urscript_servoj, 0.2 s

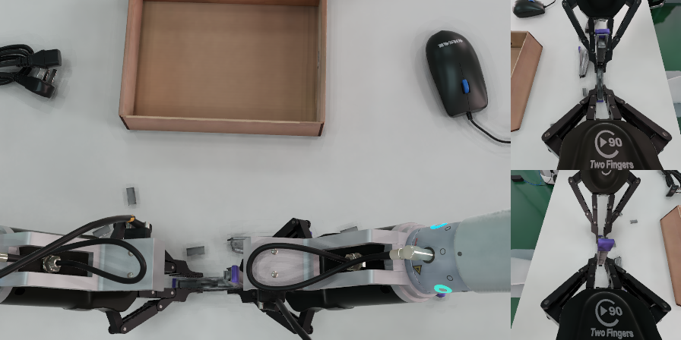R joints 87 -55 -80 73 -71 -56 23, 374 25 40, 0 67 -75, 100 0 0, 16. L joints -93 46 93 -62 50 60 1, 375 78 33, 0 -66 -75, -100 0 0, 13. Camera 299 -2 847, 25 1 -97, 0 -100 -1
servoj([1.5265, -0.9683, -1.4006, 1.2796, -1.2326, -0.9756, 0.4023]) # right
rq_move(213) # right
servoj([-1.6190, 0.7967, 1.6231, -1.0890, 0.8703, 1.0505, 0.0240]) # left
rq_move(221) # left

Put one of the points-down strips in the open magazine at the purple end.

servoj([1.5279, -0.9692, -1.3995, 1.2784, -1.2302, -0.9769, 0.4010]) # right
rq_move(255) # right
servoj([-1.6258, 0.7867, 1.6198, -1.0804, 0.8655, 1.0696, 0.0303]) # left
rq_move(219) # left
